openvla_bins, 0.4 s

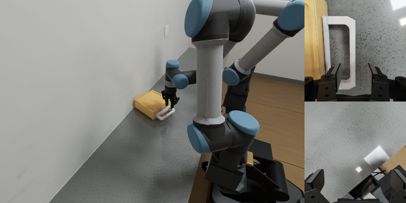R 351 -412 1209, 1 82 57, 93 -22 30, 85. L 114 22 1120, 0 81 59, 70 42 -58, 35. Camera 798, 0 -81 -59

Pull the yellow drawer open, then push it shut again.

128 128 128 128 128 128 255 129 140 138 128 128 128 97
